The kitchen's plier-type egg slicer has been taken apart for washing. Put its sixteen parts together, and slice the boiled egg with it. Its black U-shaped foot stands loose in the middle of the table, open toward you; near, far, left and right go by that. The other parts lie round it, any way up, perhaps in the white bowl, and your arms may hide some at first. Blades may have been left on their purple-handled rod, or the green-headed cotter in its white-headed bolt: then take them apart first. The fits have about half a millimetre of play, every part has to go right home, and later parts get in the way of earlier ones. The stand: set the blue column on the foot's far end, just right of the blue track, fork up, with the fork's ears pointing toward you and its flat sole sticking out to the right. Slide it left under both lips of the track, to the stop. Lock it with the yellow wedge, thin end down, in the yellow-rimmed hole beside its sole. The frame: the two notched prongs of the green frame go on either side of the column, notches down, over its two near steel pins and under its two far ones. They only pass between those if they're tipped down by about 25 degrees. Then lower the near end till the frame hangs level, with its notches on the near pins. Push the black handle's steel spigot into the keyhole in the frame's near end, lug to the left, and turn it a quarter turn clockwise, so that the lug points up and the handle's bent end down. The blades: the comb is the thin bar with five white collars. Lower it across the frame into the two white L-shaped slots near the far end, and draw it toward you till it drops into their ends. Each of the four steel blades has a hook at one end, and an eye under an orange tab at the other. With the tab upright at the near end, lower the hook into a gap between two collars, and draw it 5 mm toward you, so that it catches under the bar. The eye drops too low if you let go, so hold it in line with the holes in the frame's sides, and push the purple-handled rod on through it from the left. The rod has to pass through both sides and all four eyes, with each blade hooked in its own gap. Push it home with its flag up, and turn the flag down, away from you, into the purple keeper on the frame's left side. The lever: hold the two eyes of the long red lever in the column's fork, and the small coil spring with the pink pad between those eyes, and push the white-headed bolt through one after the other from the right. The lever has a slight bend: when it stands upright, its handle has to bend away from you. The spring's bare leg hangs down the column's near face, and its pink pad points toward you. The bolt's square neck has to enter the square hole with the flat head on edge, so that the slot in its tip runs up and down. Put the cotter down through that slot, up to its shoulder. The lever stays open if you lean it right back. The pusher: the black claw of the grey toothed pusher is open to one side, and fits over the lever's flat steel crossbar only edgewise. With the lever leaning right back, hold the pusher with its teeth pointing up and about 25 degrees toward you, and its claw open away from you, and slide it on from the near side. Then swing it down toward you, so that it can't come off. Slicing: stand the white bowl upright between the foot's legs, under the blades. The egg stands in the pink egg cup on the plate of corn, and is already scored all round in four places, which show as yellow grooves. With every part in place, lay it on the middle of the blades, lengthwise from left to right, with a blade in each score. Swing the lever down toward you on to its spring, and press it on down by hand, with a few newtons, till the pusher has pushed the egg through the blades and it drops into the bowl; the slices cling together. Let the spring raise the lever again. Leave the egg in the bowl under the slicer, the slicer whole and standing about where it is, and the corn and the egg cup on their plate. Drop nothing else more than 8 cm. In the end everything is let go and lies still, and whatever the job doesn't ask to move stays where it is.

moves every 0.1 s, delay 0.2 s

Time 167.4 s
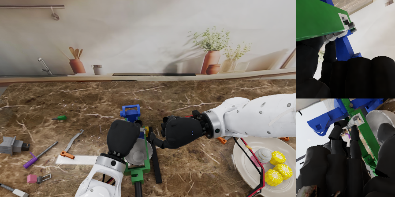C546 R509619326453587516588544521040e578536277 L489625332544571554494442581011e416594223

hold
hold
hold
L500501499
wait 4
L500502499
L500504499
L501506500
L501507500
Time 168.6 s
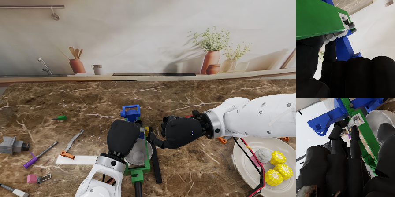C546 R509619326453587516588544521040e578536277 L489625332544571554494442581011e416594223

L500505500
L500503500
L500500500
hold
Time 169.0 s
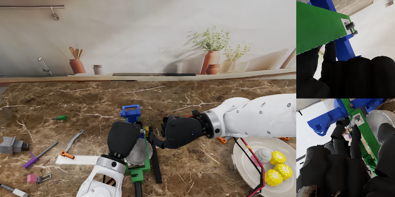C546 R509619326453587516588544521040e578536277 L489627332544571555494442581011e417594223

hold
hold
hold
L500500498
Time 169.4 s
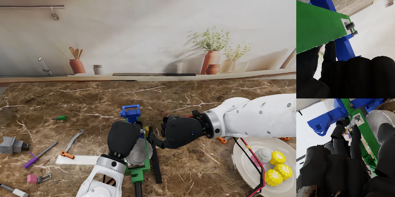C546 R509619326453587516588544521040e578536277 L489627332544571554494442581011e417594223

L500500497
L501500495
L501500495
L501501495
L501500495
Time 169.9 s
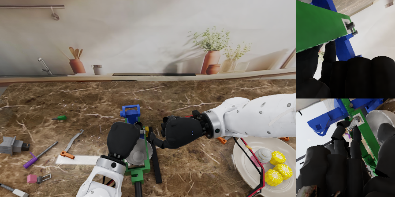C546 R509619326453587516588544521040e578536277 L489627331544571554494442581011e416594223

L501500496
hold
hold
hold
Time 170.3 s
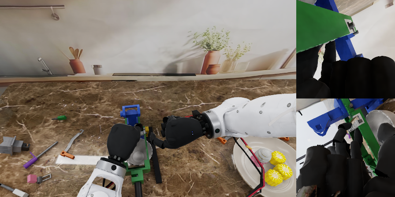C546 R509619326453587516588544521040e578536277 L489627330544572554494442581011e416594222

L500502500
L500504500
L500504500
L500503500
hold
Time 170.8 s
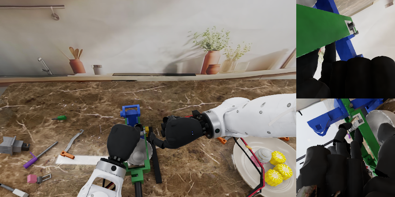C546 R509619326453587516588544521040e578536277 L489627330544571554494442581011e416594222

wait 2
L500501500499500500514
L500501500499500500511
L500501500499500500508
hold
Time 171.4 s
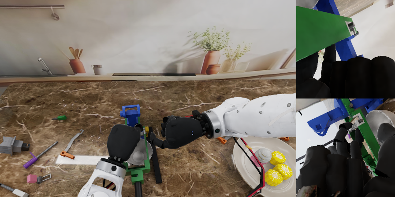C546 R509619326453587516588544521040e578536277 L489628330544572554494442581013e416594222

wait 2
L496498500501500500510
L492497499501500500510
L491491497501500500505
L493483496
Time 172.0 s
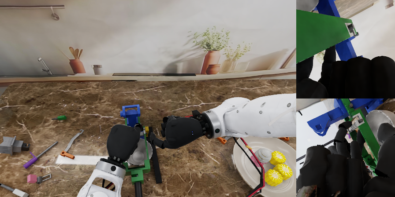C546 R509619326453587516588544521040e578536277 L488628329544572554494442582022e415594221

L493474493
L492469492
L495478495
L499490499
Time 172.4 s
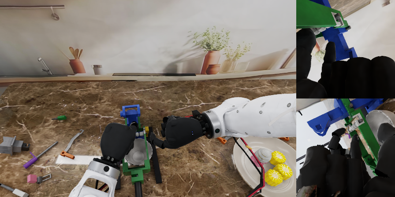C546 R509619326453587516588544521040e578536277 L485621327544572554494442582024e411592220

hold
hold
hold
hold
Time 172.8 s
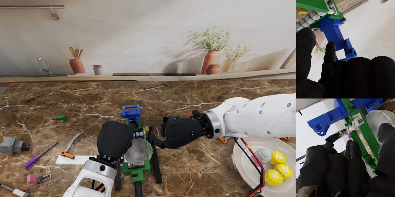C546 R509619326453587516588544521040e578536277 L485617326544571554494442581024e407591219

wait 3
L494479493502502502500
L488458485503504503500
L484446482505506503500
L483447481505507504500
L475466484504507507500
L469483487504507510500
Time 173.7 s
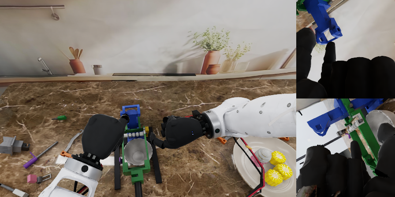C546 R509619326453587516588544521040e578536277 L479602321544571555502438579024e397584216

L471494491503505509500
L472503494501504510500
L470512495499503513500
L471513496498502513500
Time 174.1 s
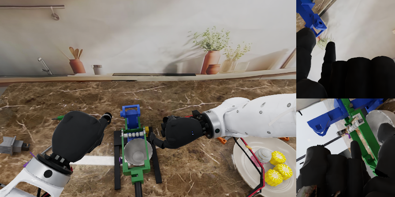C546 R509619326453587516588544521040e578536277 L468595316540574555516436575024e383571214

L471513496495501513500
L469514496492500515500
L480508498495499510500
L483506498494499510500
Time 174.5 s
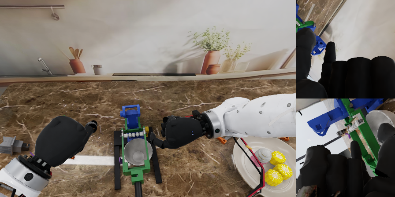C546 R509619326453587516588544521040e578536277 L455601314526583550529445578025e376559213

L478511496490498513500
L474514499489497515500
L476517500489498514500
L481524503490498512500
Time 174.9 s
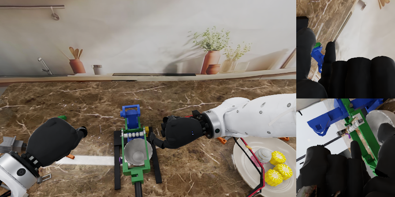C546 R509619326453587516588544521040e578536277 L446606313509592539536461585025e373552214

L483531506491497510500e508520502
L486534506491497508500
L490521505495498505500
L492521505496499504500
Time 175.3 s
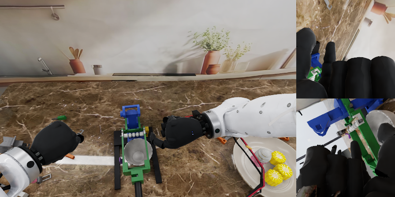C546 R509619326453587516588544521040e578536277 L438616314492596526538479590025e374555216

L491530505495499505500
L490535506494498505500
L493525504495499503500
L494520503497499503500
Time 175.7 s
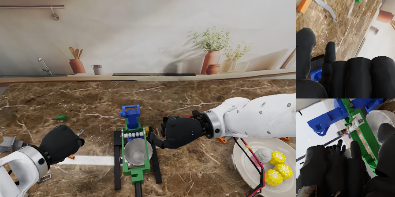C546 R509619326453587516588544521040e578536277 L435626316484597519538488592025e377561217

L495519504497499503500
L496519502496499503500
L496514503497499502500
L497512502
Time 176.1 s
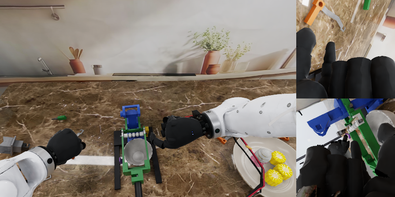C546 R509619326453587516588544521040e578536277 L433634318480597514537494593025e380566219

L497510501499500502500
L498509501
L499509501498500501500
L499509501
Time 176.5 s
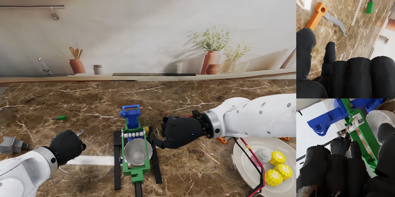C546 R509619326453587516588544521040e578536277 L431638319477597512536497593025e382568220

L498509501498499501500
L499506500
L500503500
hold
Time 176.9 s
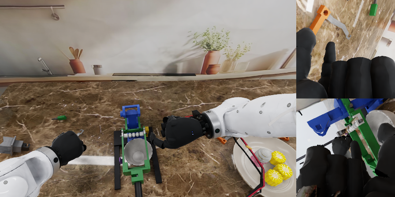C546 R509619326453587516588544521040e578536277 L430641319476597510536499593025e383569221

hold
hold
hold
hold
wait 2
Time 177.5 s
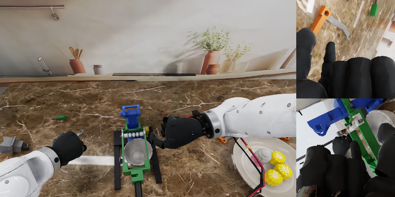C546 R509619326453587516588544521040e578536277 L430642320476597509535500594025e383570222

L500506502498500502500
L499510503497499504500
L499510503498498504500
L499508502
L499508501
L498507501
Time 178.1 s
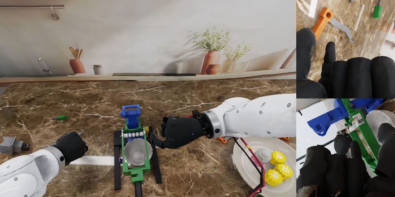C546 R509619326453587516588544521040e578536277 L430645320471596506534504594025e385572223

L498507500
L499507501
L499505500
L500502500
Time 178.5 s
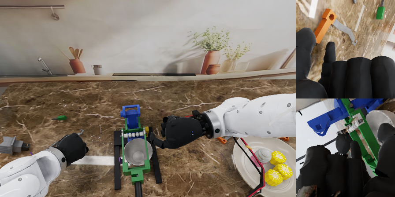C546 R509619326453587516588544521040e578536277 L430648321471596506534504594025e386573224

hold
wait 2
L499503500
L499505500
L499506500
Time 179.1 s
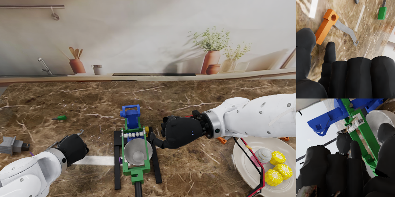C546 R509619326453587516588544521040e578536277 L430649321471596506534504594025e387574224

L499506500
L499503500
hold
L500500500
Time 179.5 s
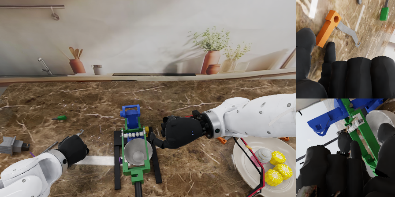C546 R509619326453587516588544521040e578536277 L429651321471596506534504594025e387574224

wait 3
L501503498499500500486
L503505497499500500486
L503504497499500500482
L502503498500500500490
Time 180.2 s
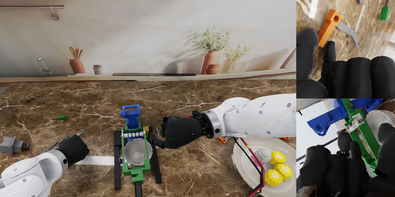C546 R509619326453587516588544521040e578536277 L430651321471596506534504594016e388575224

L501502499
L500502499
L500502498
L500502498
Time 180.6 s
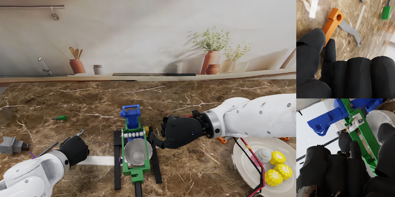C546 R509619326453587516588544521040e578536277 L430652321471596506534504594007e388575224

L500502498
L500502498
L500502498
L500502498
L500502498
L500502498
L500487499
L501472499
L509459501501498492497
L517456500501496485497
L520459497501496484497
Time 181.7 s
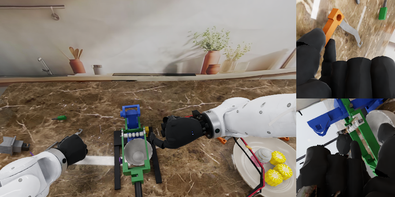C546 R509619326453587516588544521040e578536277 L431646319473596504533505594007e386573223

L522462497501496483497
L522465496500496482497
L521465496500495482497
L521467496500495482497
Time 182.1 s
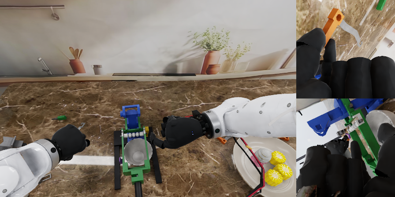C546 R509619326453587516588544521040e578536277 L440632317497600502528499596007e382569220

L522469496500496482497
L521472495500496482497
L521474495500495483497
L521477495500495483497
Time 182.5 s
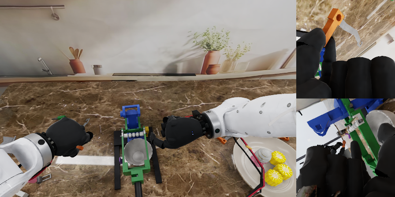C546 R509619326453587516588544521040e578536277 L449620314524597500520495598007e381567217

L523478495500495482497
L522482495500495482497
L522484494500496481497
L521487494499496482497
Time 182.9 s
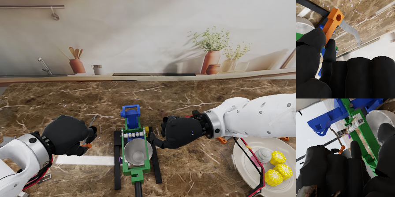C546 R509619326453587516588544521040e578536277 L458612312548588501511492599007e381568213

L521489494499495482497e514517485
L522491494499495482497e517519484
L522494494499495481497
L521496495499495482497
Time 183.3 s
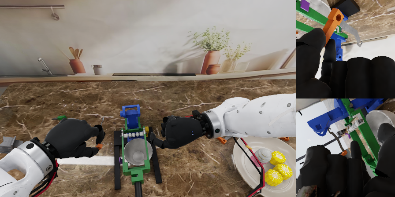C546 R509619326453587516588544521040e578536277 L467608309569572503503493600007e386574208

L520500494499495482497
L522502493498495482497
L522505492498495482497
L513503495499497489497
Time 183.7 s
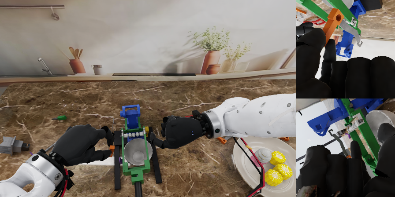C546 R509619326453587516588544521040e578536277 L476606307585552508494494600007e393580202

L510504496499498492497
L511501498499497490497
L512504496499497490497
L509503497499498493497
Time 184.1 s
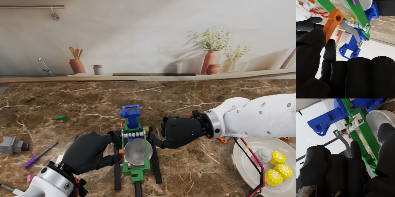C546 R509619326453587516588544521040e578536277 L482608305593536511489497599007e399585198

L505505499499499496497
L502505500
L501506500500500499497
L501506500501500498497
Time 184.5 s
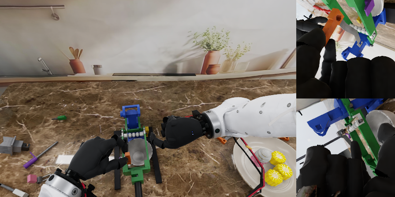C546 R509619326453587516588544521040e578536277 L485610303595528513486500599007e403587196

L501507501
L500504501
hold
L500498501
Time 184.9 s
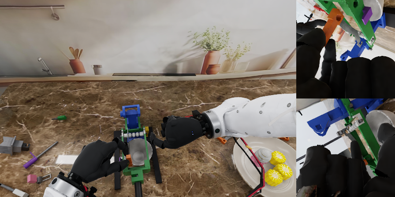C546 R509619326453587516588544521040e578536277 L486613303596526513486500599007e404587195

L500498501
L500498501
L499498501
L499498501
L500498501
L500498501
L499498501
L499498501
L500498501
L500498501
L499498501
L499498501
L500498501
L500498501
L499498501
L499498501
L500498501
L500498501
L499498501
L499498501
L500498501
L500498501
L499498501
L499501502
L498504502501501501497
L498504501
L499502501
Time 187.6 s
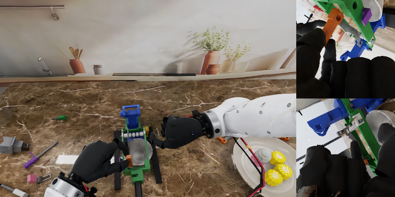C546 R509619326453587516588544521040e578536277 L486613303596526513487500599007e404588196

hold
hold
hold
hold
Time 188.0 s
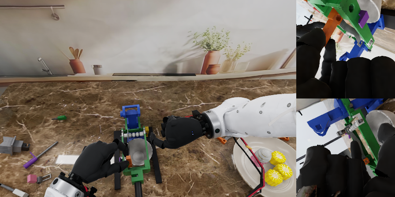C546 R509619326453587516588544521040e578536277 L485614303596527512487499599007e404588196

L499499501
L499499502
L499500502
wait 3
L499502500
L499505500
L500507500
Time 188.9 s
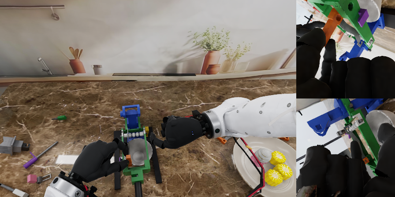C546 R509619326453587516588544521040e578536277 L485614304595527512487499599007e404588196

L500507500
L501507500
L501507500501499500497
L500504499
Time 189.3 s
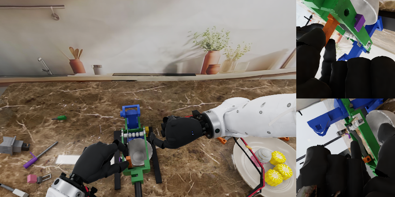C546 R509619326453587516588544521040e578536277 L485617304596527513487499599007e405588196

L500502499
hold
hold
hold
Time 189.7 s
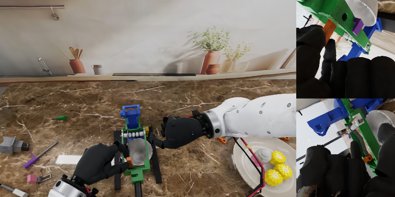C546 R509619326453587516588544521040e578536277 L485618304595527513487498599007e406588196

hold
L500501498
L500502497
L501502496
L501501495
L501503495502501500497
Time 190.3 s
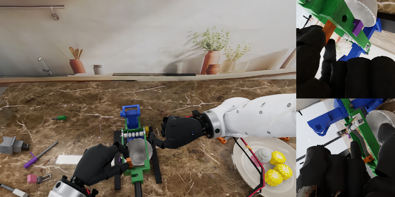C546 R509619326453587516588544521040e578536277 L485618303595527514486498599007e406588196

L500505496504501500497
L499507497504501501497
L500506497504501501497
L500504499
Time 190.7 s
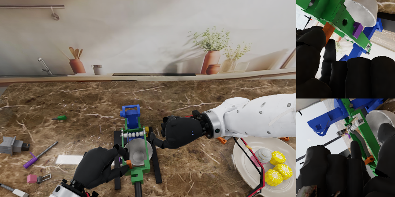C546 R509619326453587516588544521040e578536277 L485619302595526514487494599007e406588195

L500502500
L501501500
hold
L500501499500500500514
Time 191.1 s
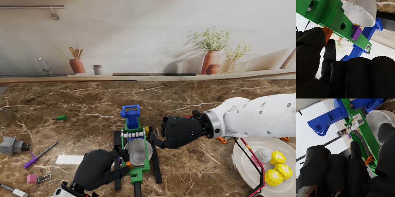C546 R509619326453587516588544521040e578536277 L485620302595526514488491599007e406588195

L500501499500500500511
hold
hold
hold
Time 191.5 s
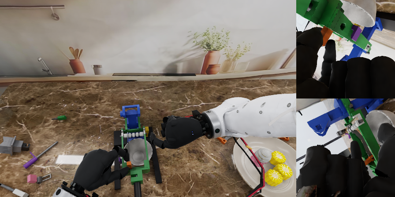C546 R509619326453587516588544521040e578536277 L485620302595526514488491599012e406588195

hold
L497502500500500500510
L493504500500500500510
L488497499500500500505
L485489499
L482479499
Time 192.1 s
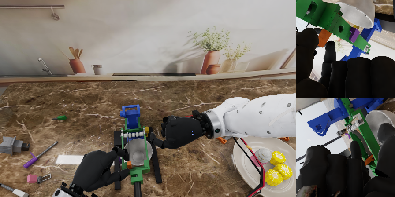C546 R509619326453587516588544521040e578536277 L484621301596526514488491599020e405588195

L479475498
L485483499
L495493500
hold
